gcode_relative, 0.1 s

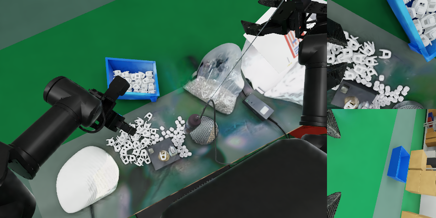R 496 -432 237, 76 32 -56, 39 -92 -1, 95. L 347 90 62, -25 -26 -93, -83 -44 34, 32. Camera 171 38 981, 20 -10 -98, -45 -89 0

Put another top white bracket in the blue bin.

T2 G91 G1 X-0.7 Y-0.9 Z-2.9 A0.0 B0.0 C0.0 S32.2
